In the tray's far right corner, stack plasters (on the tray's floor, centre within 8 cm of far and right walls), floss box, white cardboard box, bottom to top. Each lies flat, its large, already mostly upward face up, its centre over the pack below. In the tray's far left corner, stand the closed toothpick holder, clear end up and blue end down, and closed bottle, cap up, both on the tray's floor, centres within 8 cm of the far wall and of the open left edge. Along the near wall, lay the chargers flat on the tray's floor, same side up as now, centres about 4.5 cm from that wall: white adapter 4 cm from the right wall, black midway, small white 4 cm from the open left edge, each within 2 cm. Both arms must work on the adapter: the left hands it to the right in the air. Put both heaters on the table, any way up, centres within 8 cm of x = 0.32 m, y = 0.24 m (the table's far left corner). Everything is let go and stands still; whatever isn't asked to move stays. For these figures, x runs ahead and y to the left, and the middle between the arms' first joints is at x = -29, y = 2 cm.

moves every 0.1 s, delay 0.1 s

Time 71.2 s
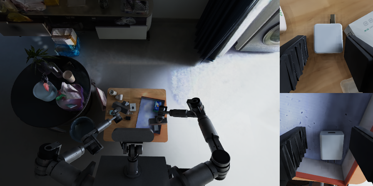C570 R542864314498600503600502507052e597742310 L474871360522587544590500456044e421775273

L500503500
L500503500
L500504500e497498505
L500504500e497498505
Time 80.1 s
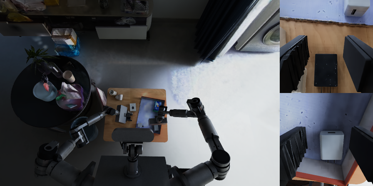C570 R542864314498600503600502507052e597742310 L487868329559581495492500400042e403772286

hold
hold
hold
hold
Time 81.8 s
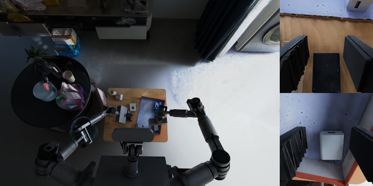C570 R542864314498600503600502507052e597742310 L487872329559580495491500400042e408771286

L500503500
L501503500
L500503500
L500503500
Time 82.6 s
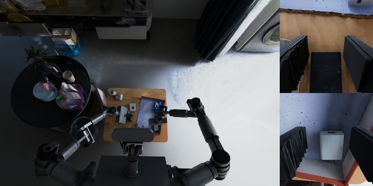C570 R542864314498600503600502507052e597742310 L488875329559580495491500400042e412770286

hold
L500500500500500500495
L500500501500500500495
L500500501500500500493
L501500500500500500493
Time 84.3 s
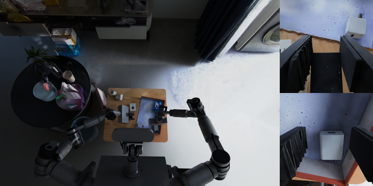C570 R542864314498600503600502507052e597742310 L494857328559580505508500400032e397773283

L523478491501490499500
L512489494500495499500
L504497497
hold
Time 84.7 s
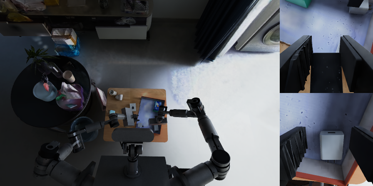C570 R542864314498600503600502507052e597741310 L502850324559580511519500402032e398775279

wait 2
R502491498
R504482497
R511469492
R518460486
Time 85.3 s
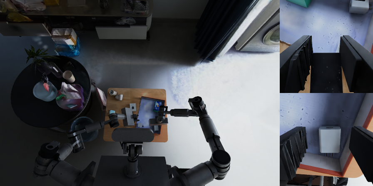C570 R544859312498600502600502507052e600738312 L502850324559580511519500402032e398775279

R522457485
R523458485
R520463487
R517469489
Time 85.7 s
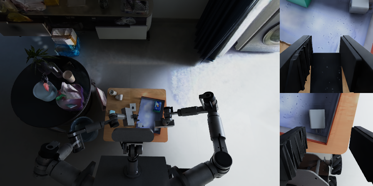C570 R552842305498600502600502507052e611726315 L502850324559580511519500402032e398775279

R509483494
R502495500
hold
hold
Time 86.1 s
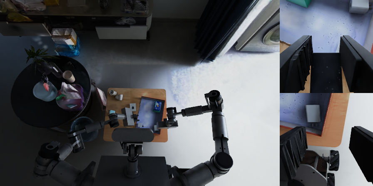C570 R556836303498600503600502507052e615721316 L502850324559580511519500402032e398775279

hold
L503502498500499501500e503500500
L510508494499498501500e510500500
L518516488498497501500e518499500
L527520482497496501500e527498500
L532521480498495502500e533496499
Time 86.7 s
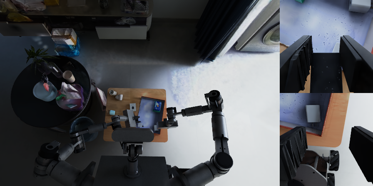C570 R556836303498600503600502507052e615721316 L507855321557581512524498403032e403775279

L534519481499495502500e536494498
L534516484500496501500e537493497
L533511488502497500500e535492496
L530506492503497499500e532491496
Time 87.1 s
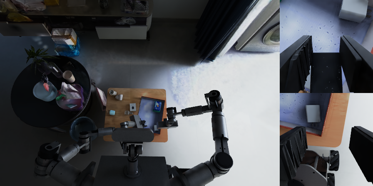C570 R556836303498600503600502507052e615721316 L520863313555582515531497405032e418773278

L526502495503498499500e527492496
L520499497502499499500e521493496
L512498499e512496497
L504500500e504498499
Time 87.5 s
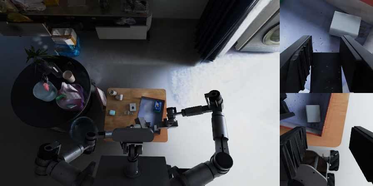C570 R556836303498600503600502507052e615721316 L530864311556581519534499406032e428770276

hold
hold
hold
hold
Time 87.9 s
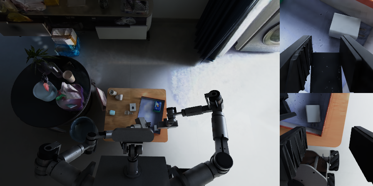C570 R556836303498600503600502507052e615721316 L530864311556581519534499406032e429769275

L503504500502500500500
L505508500
L504509499
L501510500
L500511500
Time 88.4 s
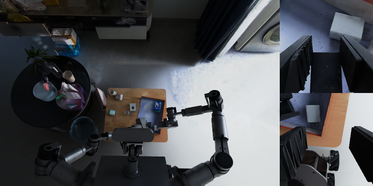C570 R556836303498600503600502507052e615721316 L532867312556580521535500406032e434768272

L501511499
L501506499
L502503500e507496498
L500504500e505496501
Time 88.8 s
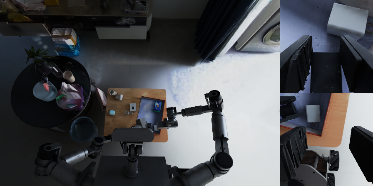C570 R556836303498600503600502507052e615721316 L532871310556580520534500406032e441766268

L500503502501500500514
L500502502501500500513
hold
hold
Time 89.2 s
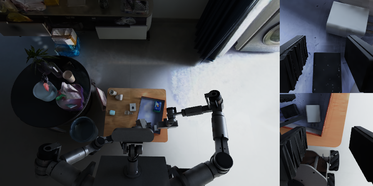C570 R556836303498600503600502507052e615721316 L532872311556580521535500406045e443765268

hold
hold
L500495499
L499490498
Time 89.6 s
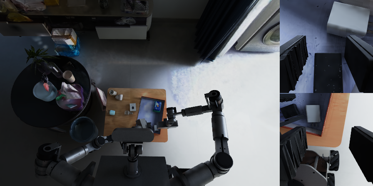C570 R556836303498600503600502507052e615721316 L532872311556580521534501406045e442765270

L499483498e462514522
L500475501e462510525
L499478504501500499516e475504519
L501488498499500499516
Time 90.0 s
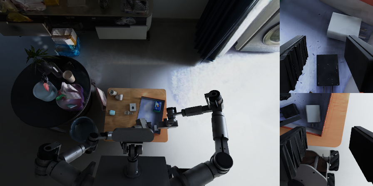C570 R556836303498600503600502507052e615721316 L532865311556580522535501406051e431768275

L500497496
L500501496
L500502495
L500502495
